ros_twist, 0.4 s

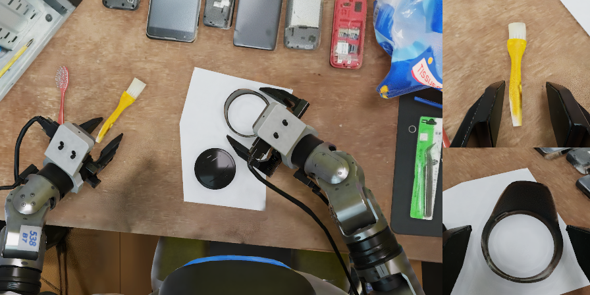R 238 -4 26, 49 71 -51, 82 -57 0, 81. L 216 208 19, 64 -50 -58, -61 -79 2, 35. Camera 168 3 878, 3 4 -100, 0 -100 -4

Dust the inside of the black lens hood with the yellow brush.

right_twist: {linear: {x: -0.042, y: -0.022, z: 0.133}, angular: {x: 0.12, y: -0.09, z: -0.01}}
right_gripper: {position: 0.082}
left_twist: {linear: {x: -0.044, y: 0.016, z: 0.132}, angular: {x: -0.07, y: -0.11, z: 0.00}}
left_gripper: {position: 0.036}
